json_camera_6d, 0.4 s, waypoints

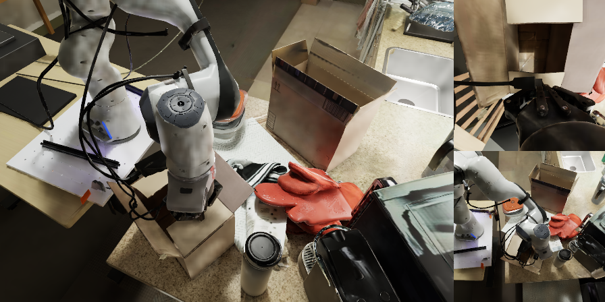R -65 152 693, 0 64 77, 76 -50 42, 0. Camera 845, 0 -64 -77
{"arm": {"position": [-0.065, 0.152, 0.693], "rotation": [-0.654, -0.583, 0.482, 0.757, -0.504, 0.416], "gripper": 0.000}}

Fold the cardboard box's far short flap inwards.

{"arm": {"position": [-0.065, 0.156, 0.694], "rotation": [-0.657, -0.578, 0.485, 0.754, -0.503, 0.422], "gripper": 0.000}}
